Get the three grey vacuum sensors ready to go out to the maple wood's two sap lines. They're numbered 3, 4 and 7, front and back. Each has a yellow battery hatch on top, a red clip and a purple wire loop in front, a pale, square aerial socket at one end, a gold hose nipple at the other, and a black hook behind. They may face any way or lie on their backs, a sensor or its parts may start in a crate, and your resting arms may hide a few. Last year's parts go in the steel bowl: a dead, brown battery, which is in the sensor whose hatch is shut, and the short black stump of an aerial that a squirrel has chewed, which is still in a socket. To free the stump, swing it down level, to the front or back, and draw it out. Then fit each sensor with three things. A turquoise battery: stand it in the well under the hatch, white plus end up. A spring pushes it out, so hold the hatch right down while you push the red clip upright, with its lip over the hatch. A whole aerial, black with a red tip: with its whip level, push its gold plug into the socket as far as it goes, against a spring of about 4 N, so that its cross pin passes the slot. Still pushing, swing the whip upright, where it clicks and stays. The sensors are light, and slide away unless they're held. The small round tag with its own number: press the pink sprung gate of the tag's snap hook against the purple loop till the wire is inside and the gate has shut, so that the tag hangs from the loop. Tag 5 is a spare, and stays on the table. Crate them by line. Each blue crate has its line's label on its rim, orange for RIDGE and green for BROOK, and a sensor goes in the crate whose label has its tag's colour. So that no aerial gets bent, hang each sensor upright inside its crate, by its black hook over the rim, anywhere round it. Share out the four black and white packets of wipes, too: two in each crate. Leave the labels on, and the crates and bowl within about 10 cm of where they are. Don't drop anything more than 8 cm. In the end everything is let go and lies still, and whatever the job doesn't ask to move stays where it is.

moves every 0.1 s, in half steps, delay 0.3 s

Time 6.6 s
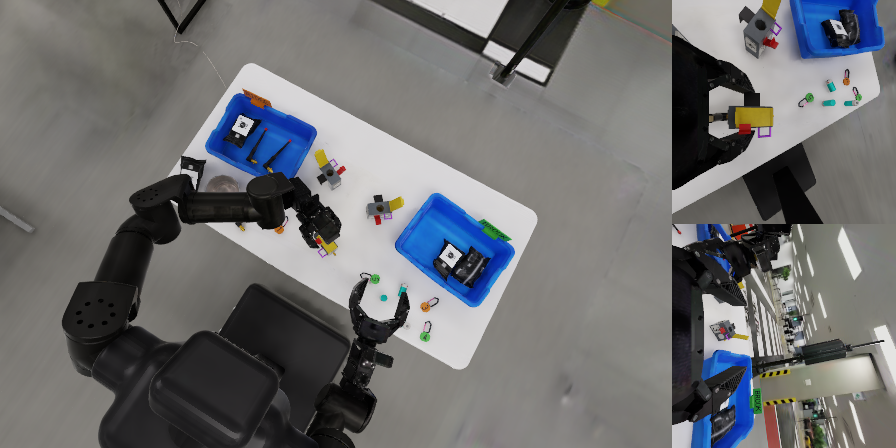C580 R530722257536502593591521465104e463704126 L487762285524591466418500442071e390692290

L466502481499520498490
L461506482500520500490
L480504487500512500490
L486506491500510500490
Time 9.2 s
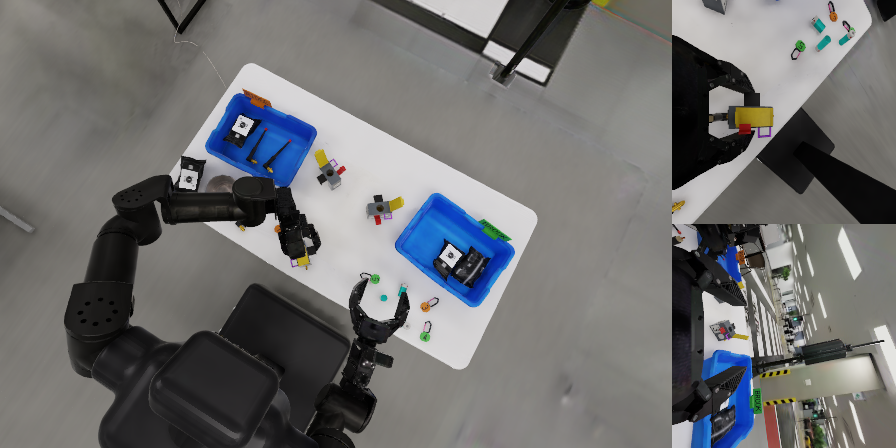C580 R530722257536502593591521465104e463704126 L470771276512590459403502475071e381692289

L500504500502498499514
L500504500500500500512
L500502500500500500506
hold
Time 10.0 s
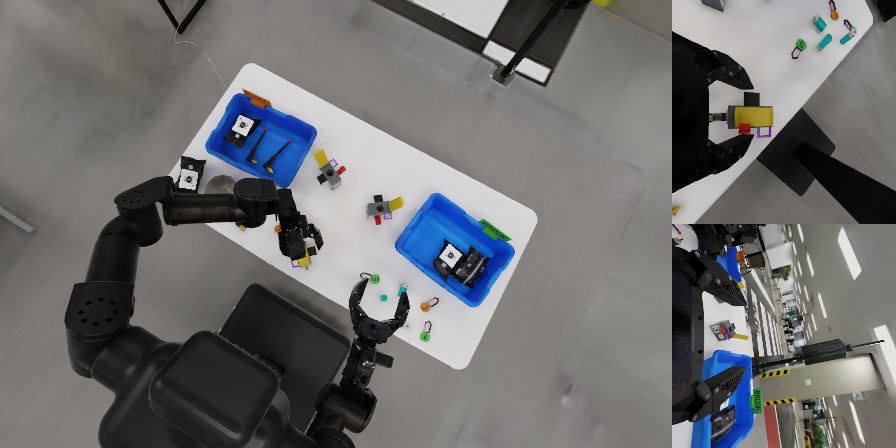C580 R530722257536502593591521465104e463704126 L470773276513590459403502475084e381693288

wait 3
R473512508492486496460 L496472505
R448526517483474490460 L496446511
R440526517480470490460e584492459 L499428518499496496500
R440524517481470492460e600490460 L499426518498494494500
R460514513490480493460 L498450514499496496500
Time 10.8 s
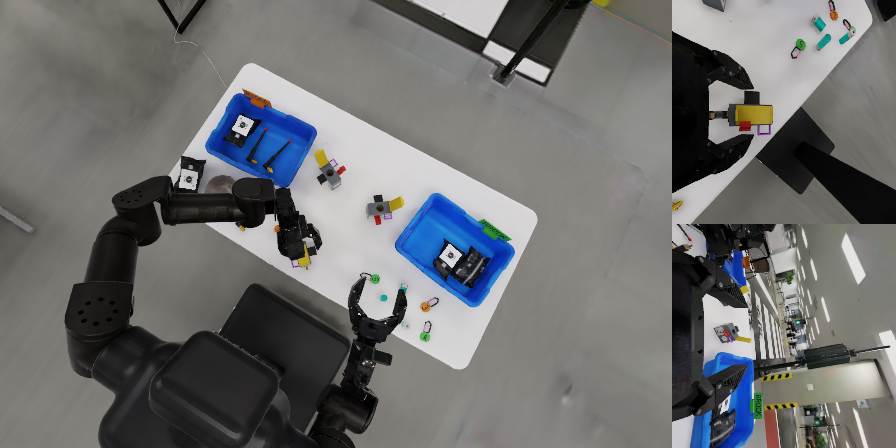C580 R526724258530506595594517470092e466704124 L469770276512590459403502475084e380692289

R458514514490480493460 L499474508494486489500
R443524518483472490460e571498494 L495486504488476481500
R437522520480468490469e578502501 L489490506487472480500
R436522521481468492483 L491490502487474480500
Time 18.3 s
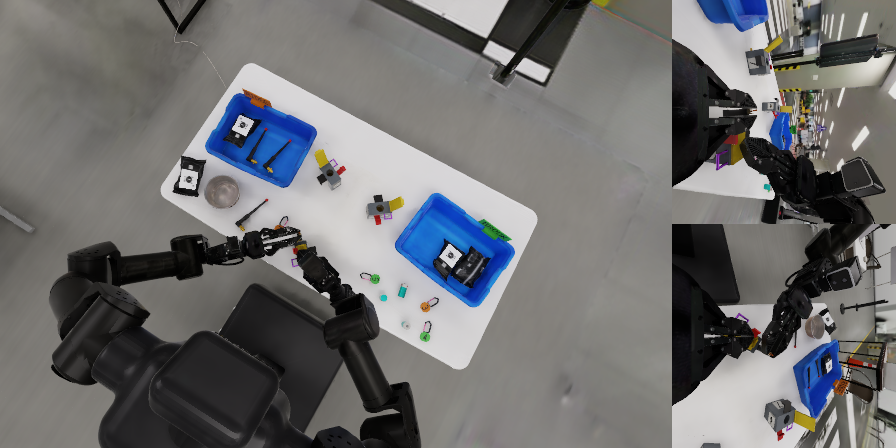C580 R467763275451570552572499570000e523714164 L467761290596515525525502403013e346701255

R501510492 L513508498490502537490
R501510492 L513508498490502537490
R502510493 L512510499490500537490
R502510493 L512510499490500537490
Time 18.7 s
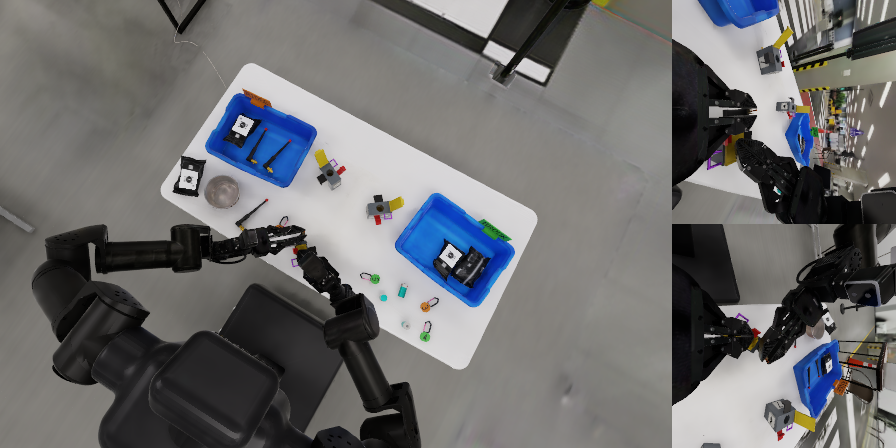C580 R467763275451570552572499570000e523714164 L471762291586545523525501403013e343692264

R502510493 L512512499490502537490
R502510493 L512512499490502537490
R502510493 L510514497490500537490
R502510493 L510514497489500536490
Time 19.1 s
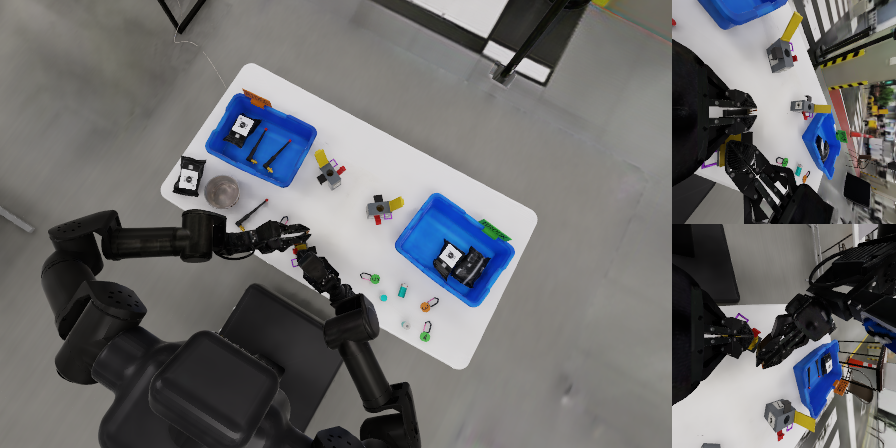C580 R467763275450570552572499570000e523714164 L473764292573566519525501403013e349693270

R502510493 L509516498488502537490
R502510493 L509516498488502537490
R502510493 L509516498490500537490
R502510493 L508518497490500537490e614494529
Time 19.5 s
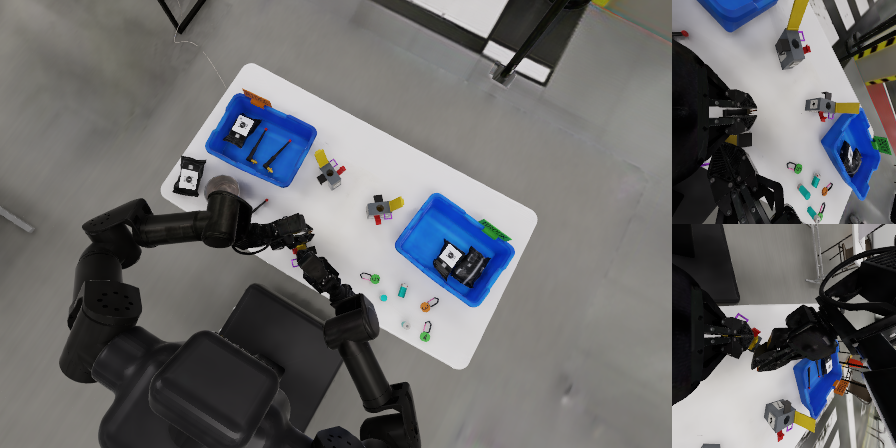C580 R467763275450570552571499570000e523714164 L475767292551585514525501403013e366700276

R502510493 L506518498488500534490e597468539
R502510493 L502516499490502533490
R502510493 L500512497492502523490
R502510493 L500514497494502525490
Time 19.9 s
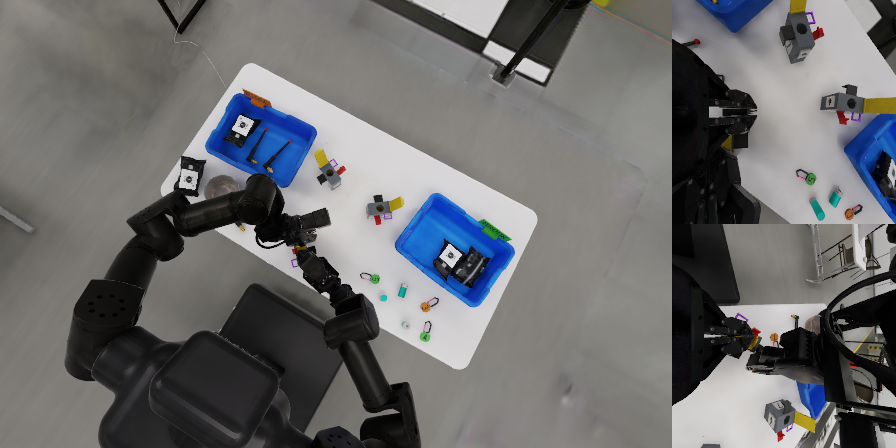C580 R467763275450570552571499570000e523714164 L476770292527596508525501403012e390702281

R502510493 L499516496493500530490e581448524
R502510493 L499512496495502524490
R502510493 L499506498498502511490
R502510493 L499504496
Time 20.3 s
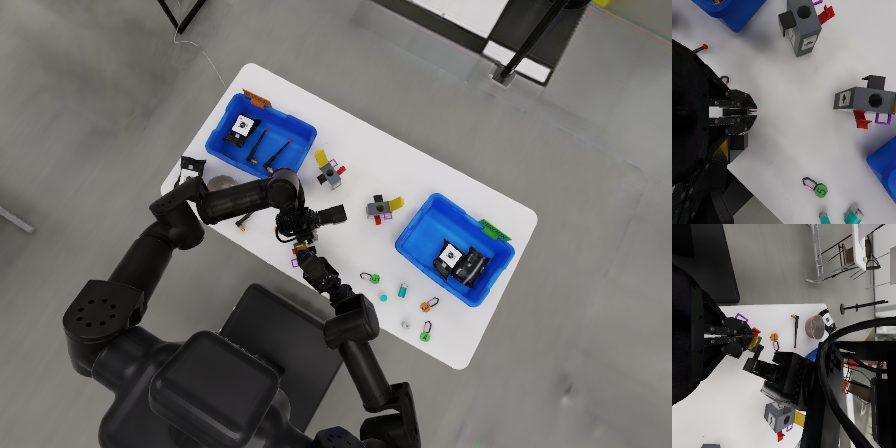C580 R467763275450570552571499570000e523714164 L476773292508600502525500403012e404695287

R502510493 L498502491
R502510493 L500502490
R502510493 L500502490
R502510493 L500502493
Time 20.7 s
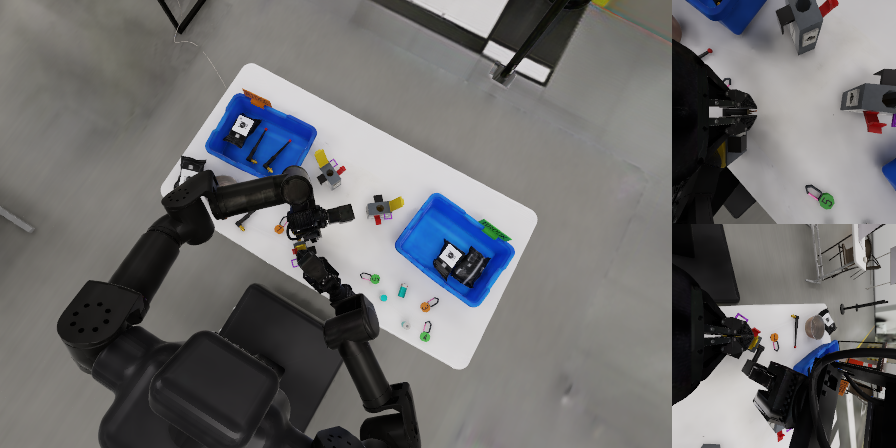C580 R467763275450570552571499570000e523714164 L476774293500600501524501403012e412690288

R502510493 L501502494
R502510493 L499502496
R502510493
R502510493
R502510493
R502510493
R502510493
R502510493
R502510493
R502510493 L499500506500498497490
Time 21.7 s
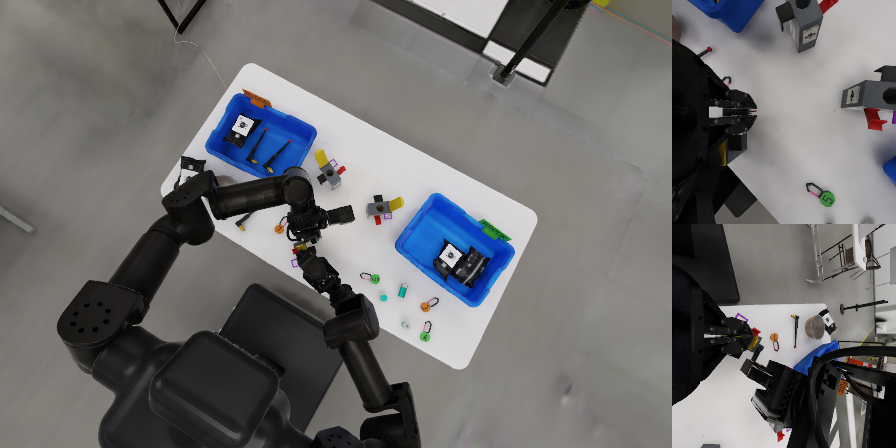C580 R467763275450570552571499570000e523714164 L476774292500600501524501403012e412690288

R502510493 L497498512501498494490
R502510493 L495496516501498494490
R502510493 L496496521504498495490e477476522
R502510493 L493498528e482466526
R502510493 L491498534
R504510495 L492498539
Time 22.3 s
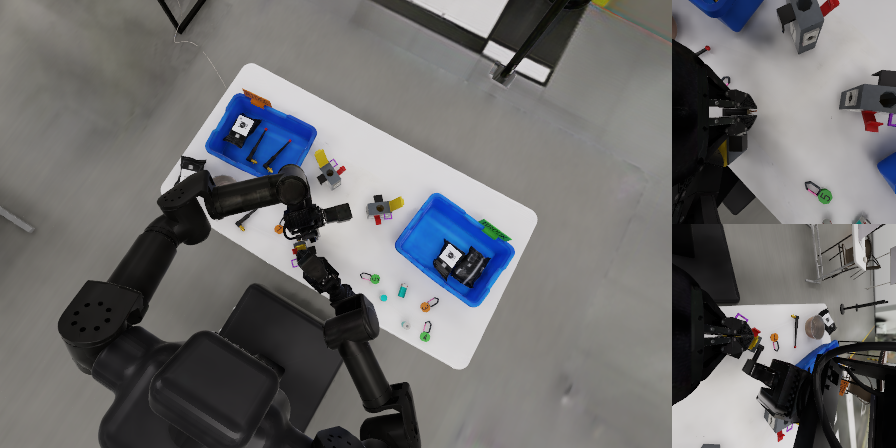C580 R467763275450570552571499570000e523714164 L476774293504600499525498403012e409690289

R502510493 L490498540
R502510493 L491462534e494456525
R504510495 L497426522e492440533
R504510495 L488420531505504494490
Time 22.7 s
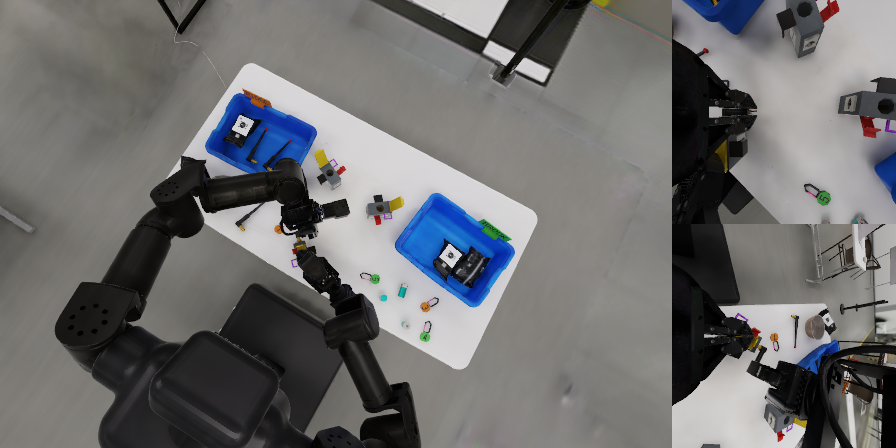C580 R467763275450570552571499570000e523714164 L475774296505600499524498403012e407685293

R502510493 L471436534502508489490
R502510493 L453458540502510486490
R502510493 L450472540503510480490e401474512
R502510493 L442486539500512480490e388466507
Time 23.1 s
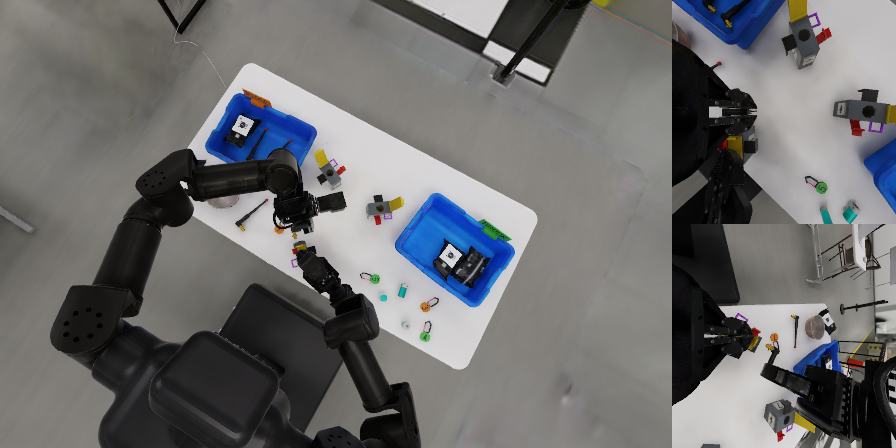C580 R467763275450570552571499570000e523714164 L472763298506600498522497403012e401678297

R504510495 L438486544504514482490
R504510495 L441488542506512481490
R502510493 L439494536504512482490
R502510493 L436496535502512483490
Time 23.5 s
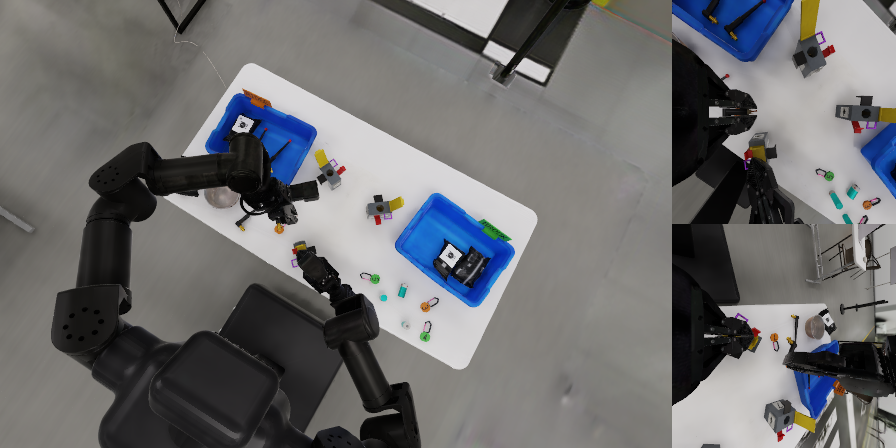C580 R467763275450570552571499570000e523714164 L461758304519598494513491401012e381673298

R504510495 L438496537503512480490
R502510493 L436498541504512482490
R502510493 L435502536504512482490
R504510495 L436504535504510482490
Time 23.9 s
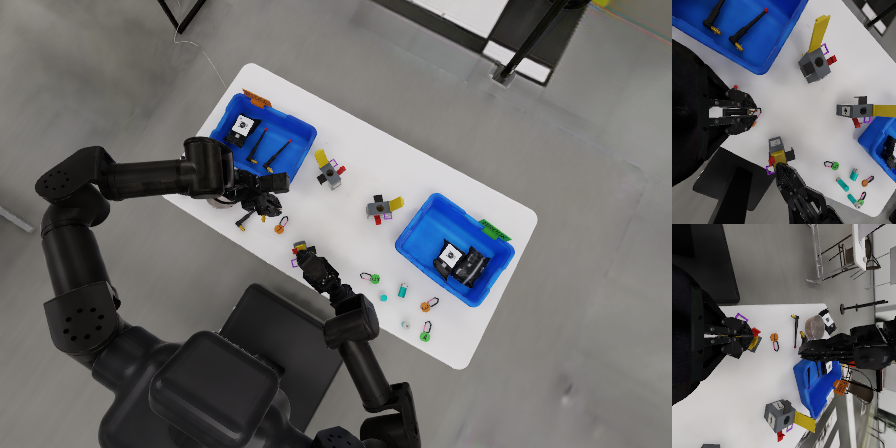C580 R467763275450570552571499570000e523714164 L449757310533594491502489401012e360667294

R502510493 L432506539504508482490
R502510493 L433508541504508482490
R504510495 L431510542505508484490
R502510493 L433512541505508484490
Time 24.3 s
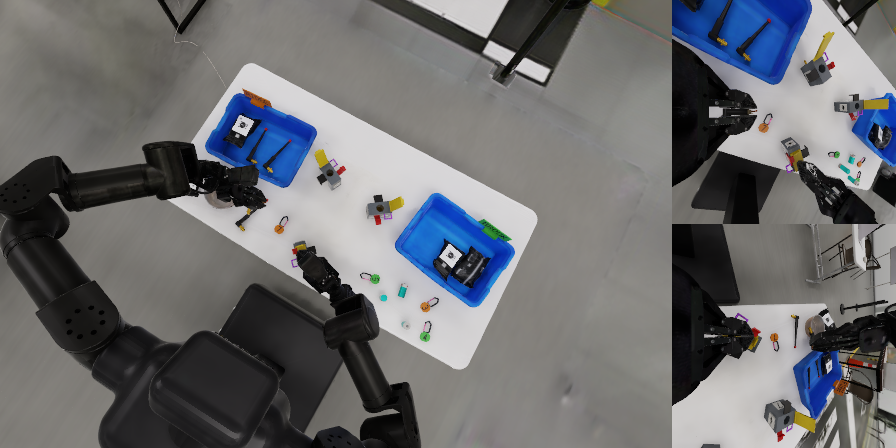C580 R467763275450570552571499570000e523714164 L436758315545588487491490401012e345661286

R502510493 L432514539505508484490
R502510493 L456510528506504491490
R502510493 L462510526504502492490
R504510495 L466504525505506486490
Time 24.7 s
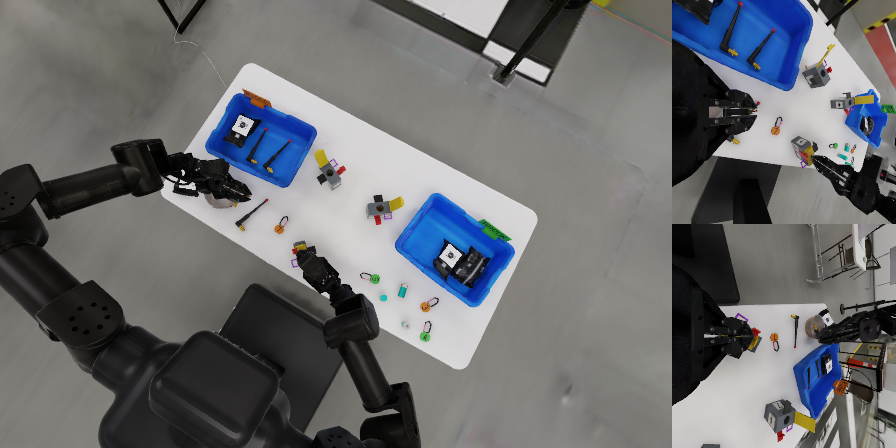C580 R467763275450570552571499570000e523714164 L422759321558580484481494402012e339660280

R504510495 L454514529506504491490
R502510493 L474508519504502495490
R502510493 L483506518504502495490
R502510493 L485504516504502492490
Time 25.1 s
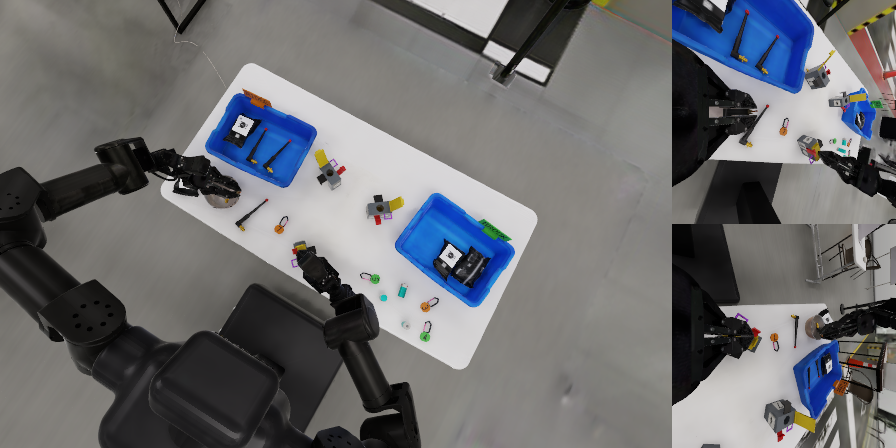C580 R467763275450570552571499570000e523714164 L416761324562576483477497403012e339661279

R504510495 L480508517504502495490
R502510493 L484508515
R502510493 L489504516503502498490
R504510495 L488502514504502495490
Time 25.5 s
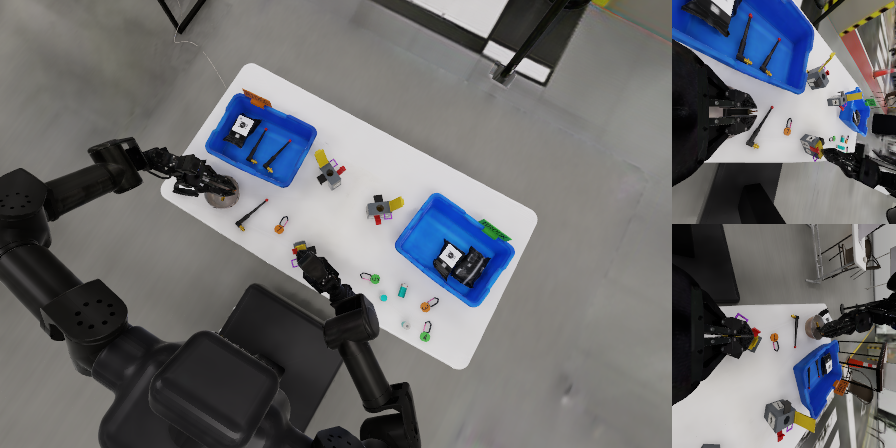C580 R467763275450570552571499570000e523714164 L412763326566573482475498403012e340663280

R504510495 L486504515504500495490
R502510493 L485506514
R502510493 L494502512
R502510493 L500498510
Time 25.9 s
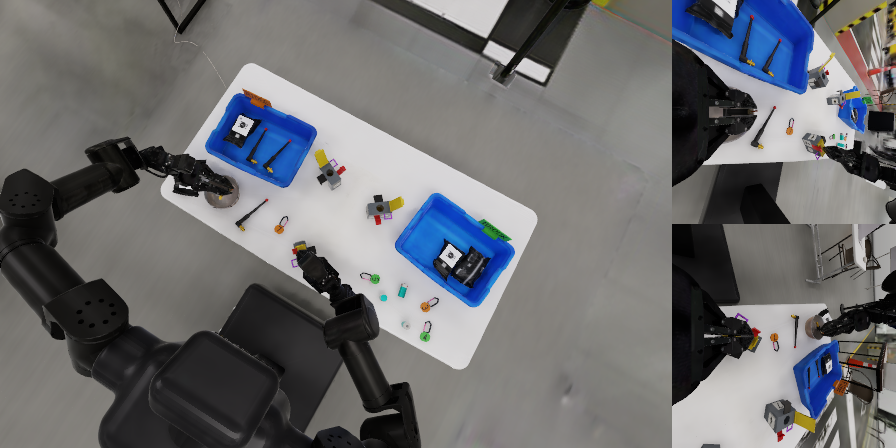C580 R467763275450570552571499570000e523714164 L409764327568571481473500404012e341666281

R502510493 L502496509
R502510493 L502496509
R502510493 L502496509
R504510495 L500496507
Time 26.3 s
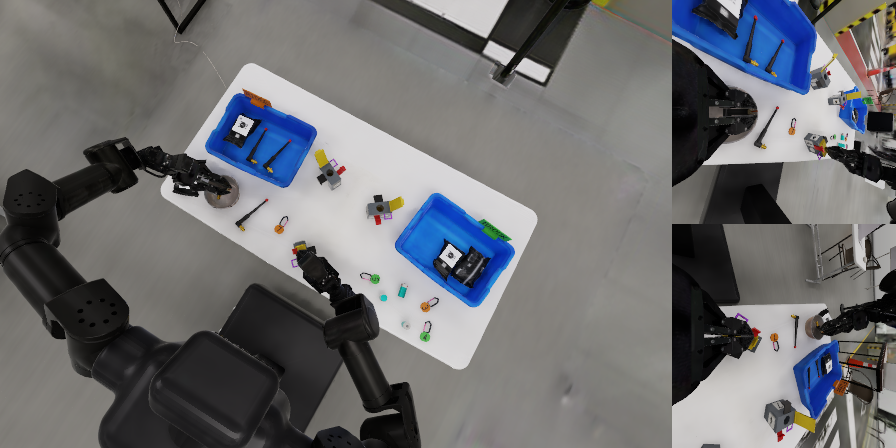C580 R467763275450570552571499570000e523714164 L408765328568571481473500404012e342667281

R504510495 L502496506
R502510493 L501498504
R502510493
R504510495
R504510495
R502510493
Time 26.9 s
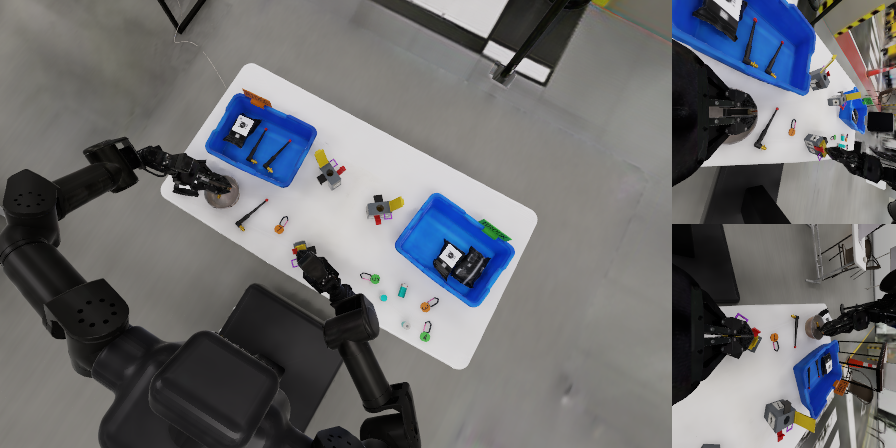C580 R467763275450570552571499570000e523714164 L408765328568571482474501404012e342667281

R502510493
R502510493 L497512502502502499490
R502510493 L497520502
R502510493 L495526496
R504510495 L496518495
R502510493 L496516495
R502510493 L496516495
R504510495 L496518495
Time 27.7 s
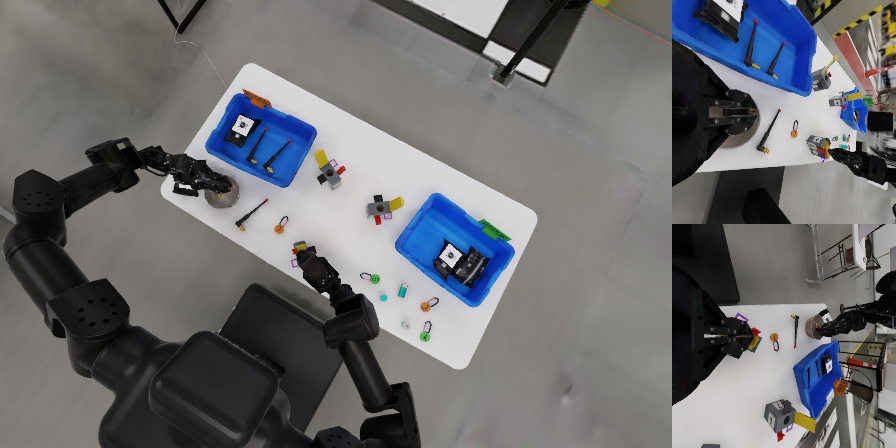C580 R467763275450570552571499570000e523714164 L408768330568571483473502404012e344670282

R502510493 L496518495
R502510493 L498518494
R504510495 L498514494
R504510495 L498508494498502501514
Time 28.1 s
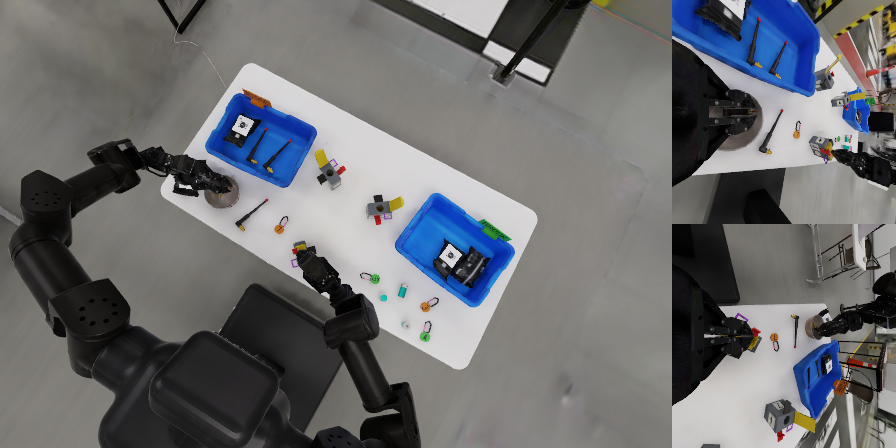C580 R467763275450570552571499570000e523714164 L407770330568571483473503404012e345671282

R502510493 L498504494498502501510
R502510493 L500504493498502501507
R502510493 L501504494
R502510493 L501502494
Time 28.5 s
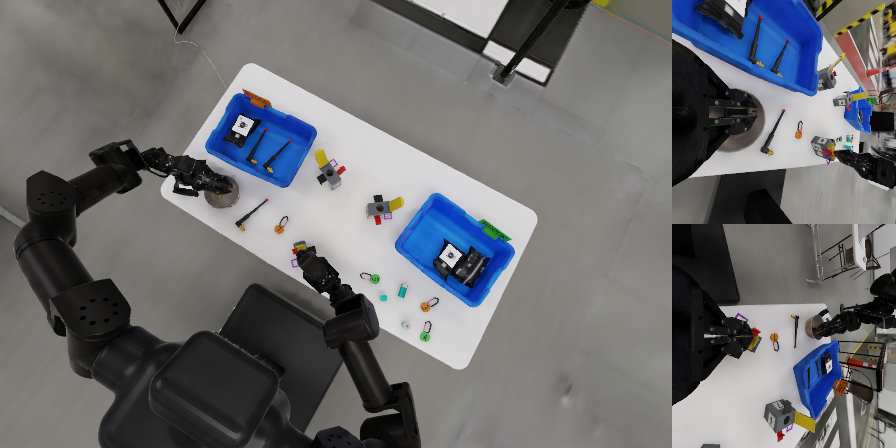C580 R467763275450570552571499570000e523714164 L407772330568571482473502404017e346673283

R504510495
R504510495
R502510493
R502510493
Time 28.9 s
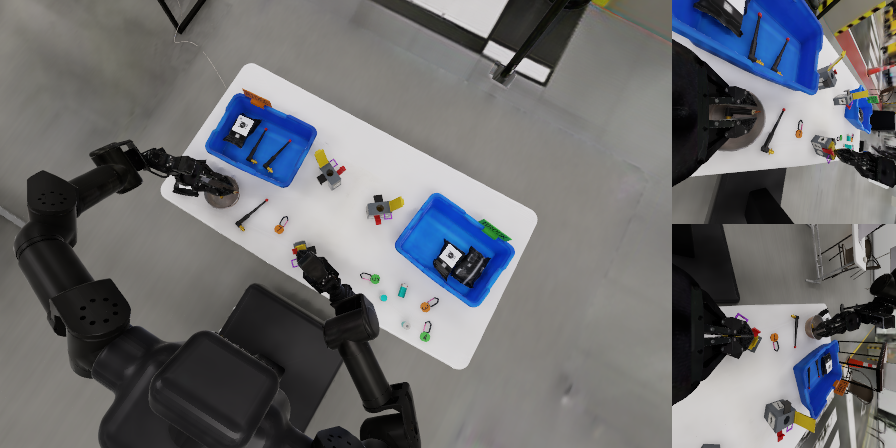C580 R467763275450570552571499570000e523714164 L407772330568571482472502404021e346672282

R504510495
R502510493
R502510493
R504510495
R502510493
R502510493
R504510495
R502510493
R502510493
R504510495
R504510495
R504490495 L490474503
R504472495500500500500 L479450506
R508456491506492505500 L502446493502494499480
R516448491510484510500 L532456473502488499480
R525468486511480512500 L549466456500490500488
R523484488514476515500 L548472454500490500500
R525504484510474517500 L552474453500490500500
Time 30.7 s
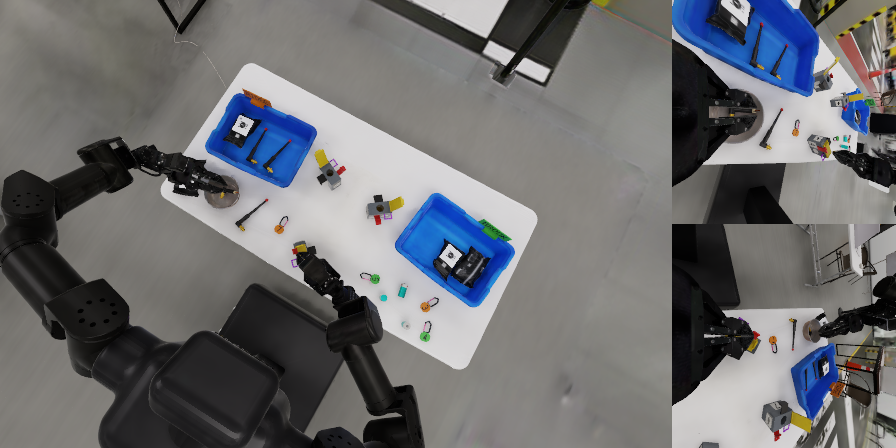C580 R467758273446568550568500573000e525712162 L405764328567572484476501403007e340665280

R525510486510474517500 L551478454500490500500
R520508497506488508500 L555478456499490498500
R512502506 L552480456500488500500
R502492506 L552480456500488500500
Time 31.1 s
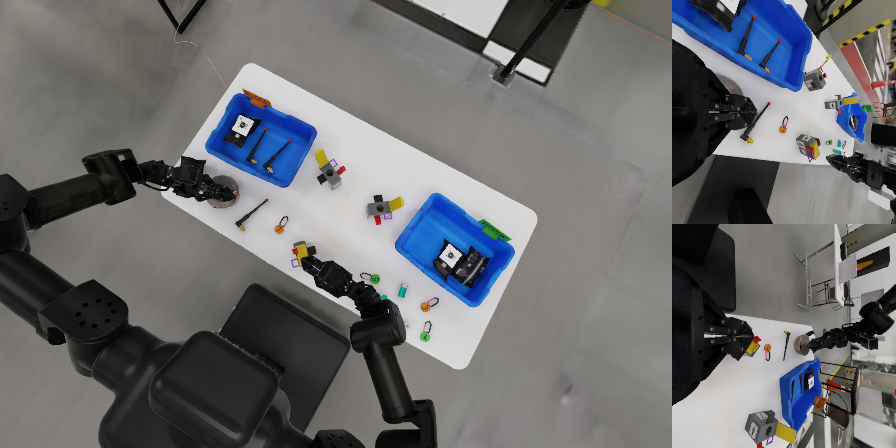C580 R470756269429556543553501585000e531708159 L415759319567573490484501401000e334657275

R501490504 L552480453500490500500
R499490506 L552484456500490500500
R501492504 L554484455500488500500
R501494504 L552486456500488500500
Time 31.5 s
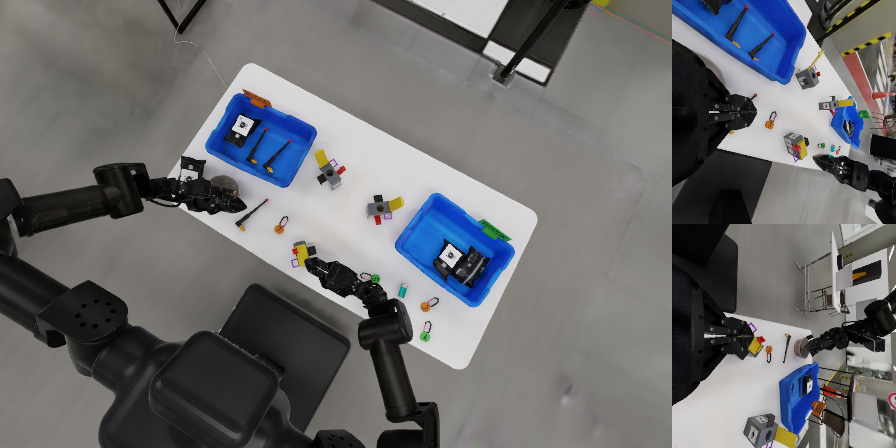C580 R472758268427555541550502586000e532707159 L424756310567574496493500400000e332653272

R500496503 L554486455500490500500
L555488456498490501500
L555488454497490500500
L555490456500490500500
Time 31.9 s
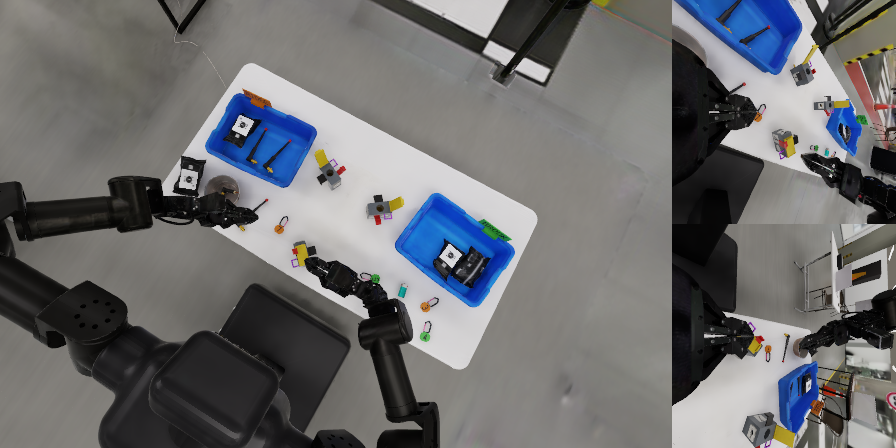C580 R472757268427555542550501586000e532707159 L434754301566575502502501400000e332653272

L554492455500490500500
L558490454500490500500
L556494455500488500500
L537494472
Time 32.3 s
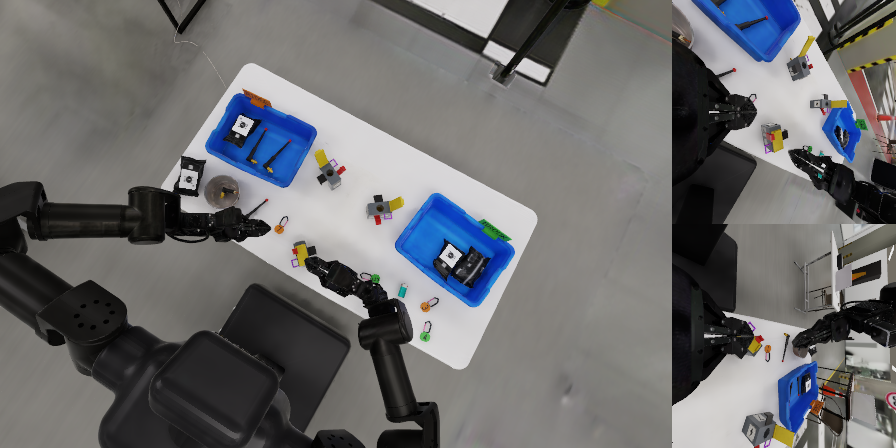C580 R472757269427554542550501586000e532707159 L444753292565576507511500401000e334656275

L528498474497496500500
L530502477500492503500e519540508
L536500471500494500500e522544509
L521500482
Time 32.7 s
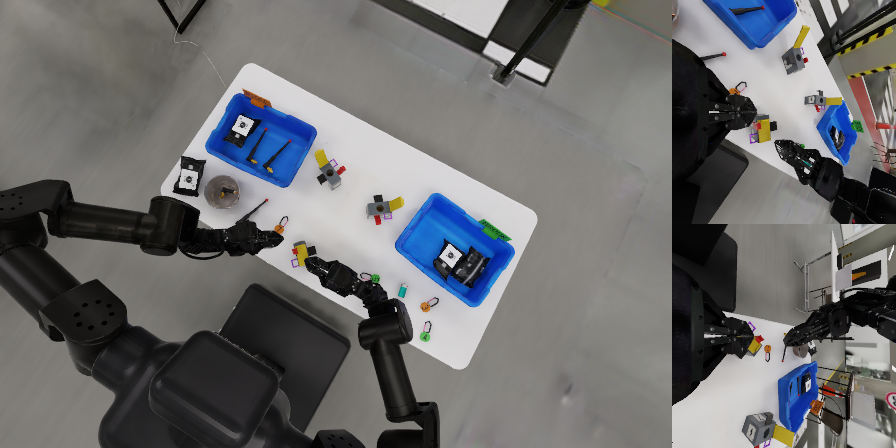C580 R472757269427554542550501586000e532707159 L453752285564576512518500402000e339662280

L515504486
L516504488500496500500
L516504488
L513506488498496501500
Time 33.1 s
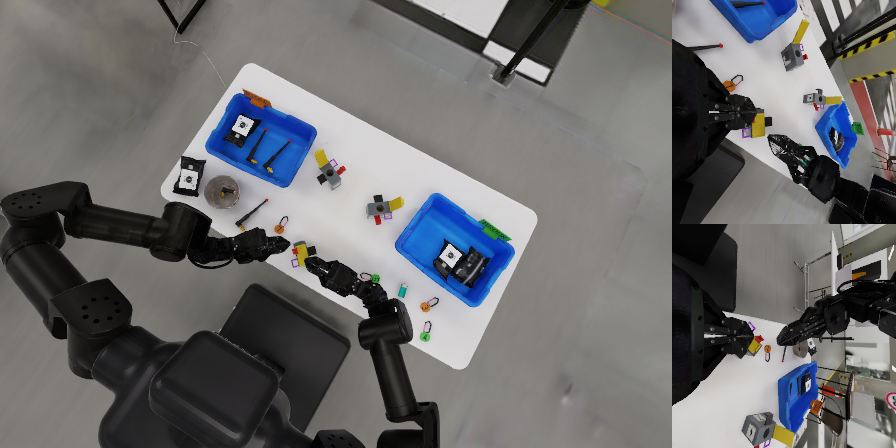C580 R472757269427554542550501586000e532707159 L458752281563576514522500402000e343668281

L512506489
L512506489
L511506492498496501500
L510506493
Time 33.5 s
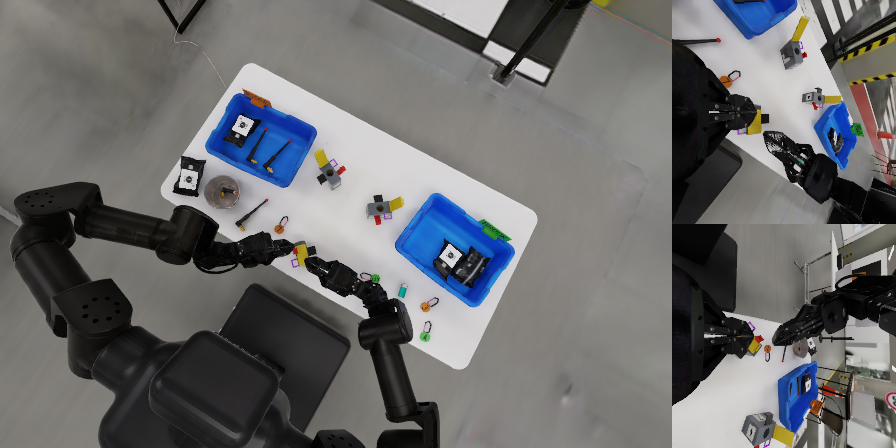C580 R472757269427554542550501586000e532707159 L462753279563576516524500403000e345671283

L505504496
hold
hold
hold
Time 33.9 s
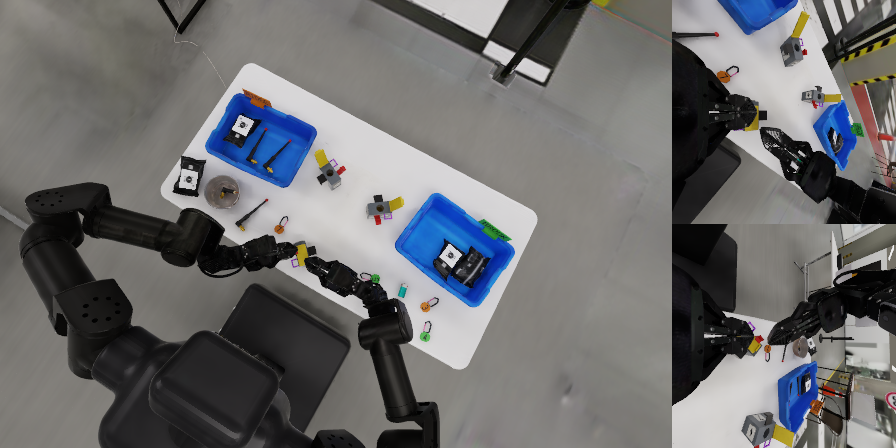C580 R472757269427554542550501586000e532707159 L464753277562577516526500403000e348674283

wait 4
R492508506 L504516502
R484518512 L507530502
R478524514 L509538498
R478526514502500499500 L509538498
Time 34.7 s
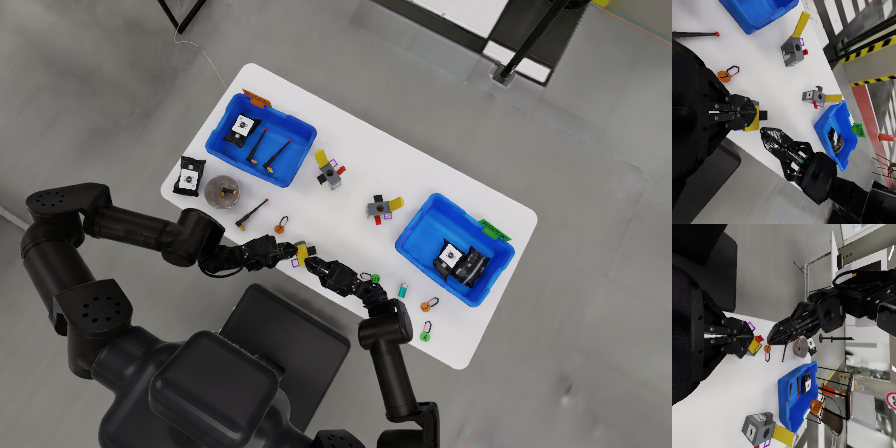C580 R472757269427554542550501586000e531708159 L464754277562577517526500403000e348675283

R488522507 L506522498
R497520500 L502506499
R502518499
R499518498
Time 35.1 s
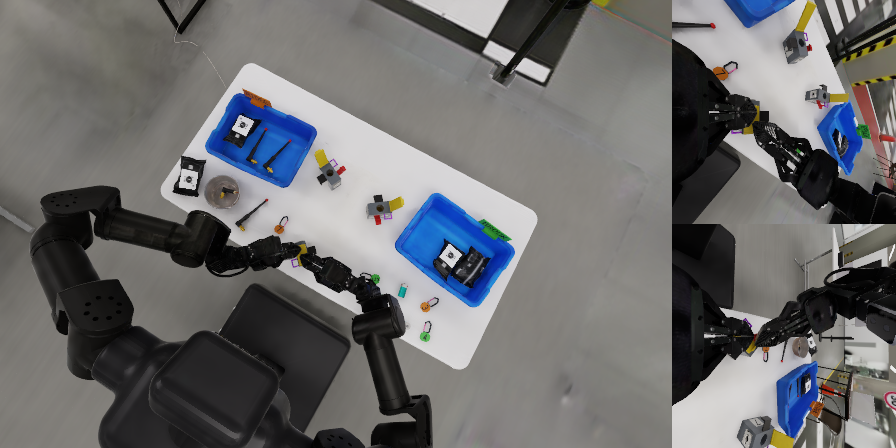C580 R468761272427554543550500586000e529710162 L465761278562577517526500403000e350678283

R500512497 L492500496
R499510496 L484502495
R501510494 L476506491
R501510494 L477508490
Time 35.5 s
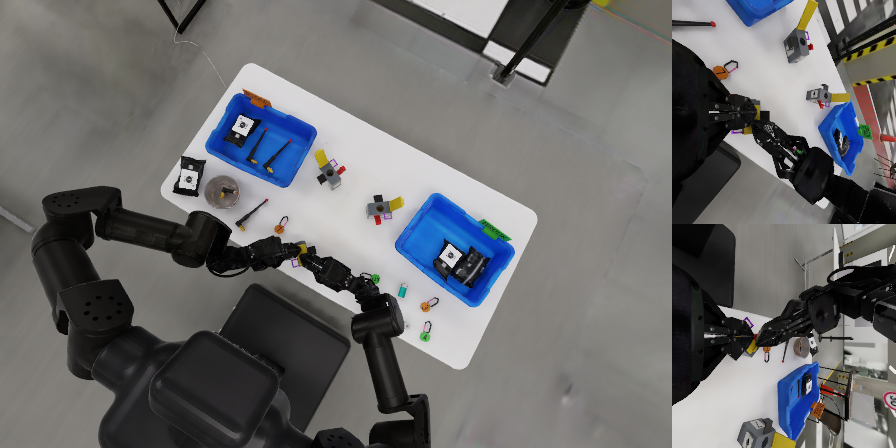C580 R468763272427553543550499586000e528711162 L465761278562577517526500403000e350679283

R501510494 L487506492
R501510494 L490506493
R501508494 L488506494
R502508496 L485510494
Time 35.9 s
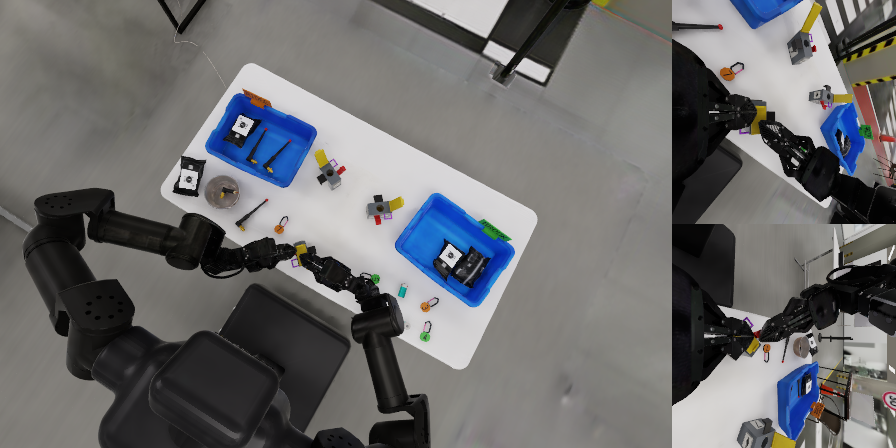C580 R468763272427553543550499586000e528711162 L461762277562577517526500403000e347677282

R502508496 L491506494
R501508494 L491508494
R502508496 L491512494
R502508496 L491512494
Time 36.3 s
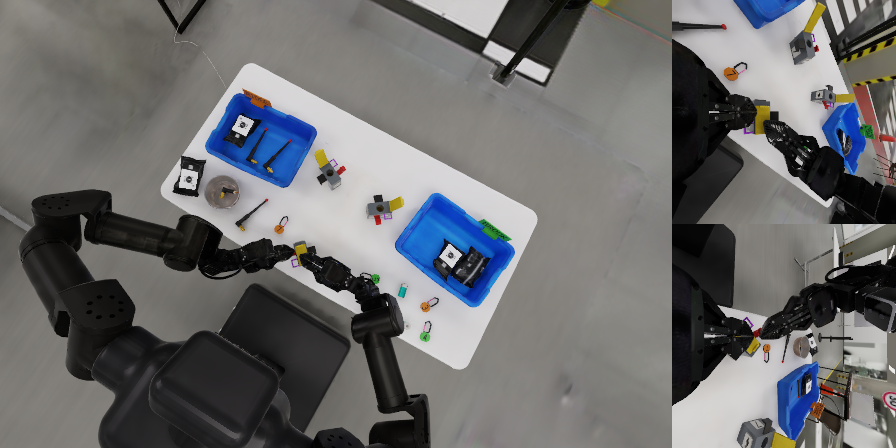C580 R468763272427553543550499586000e528711162 L460764277562577517526500403000e346676281

R501508494 L492510496
R501508494 L492510496
R502508496 L492510496
R502508496 L492510496
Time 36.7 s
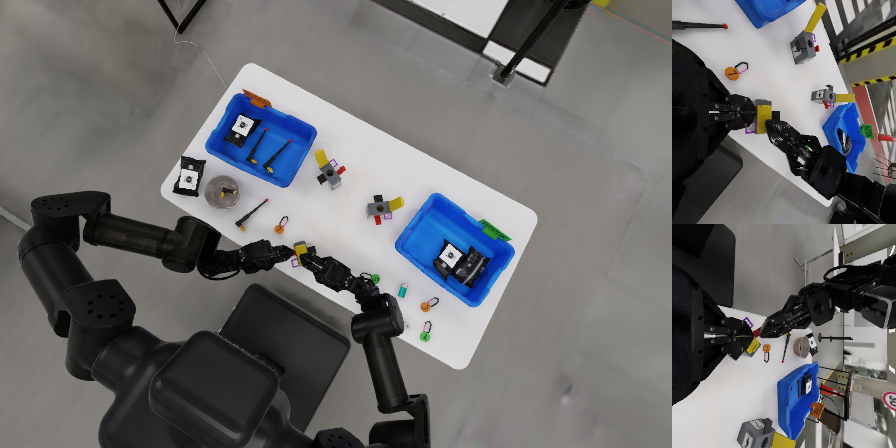C580 R468763272427553543550499586000e528711162 L459764276563576517526500403000e345676280

R501508494 L492510496
R501508494 L492510496
R502508496 L495508496
R502508496 L495508496
R501508494 L495508496
R501508494 L495508496
R502508496 L495508496
R502508496 L495508496
R501508494 L495508496
R501508494 L495508496
R502508496 L495508496
R502508496 L495508496
R506484495 L495478496
R512460493500500500500 L495448496
R532448486499510496500 L506448508503516500500
R548452477493520490500 L510472513505532504500
R554472469489524488500 L507486520506536505500
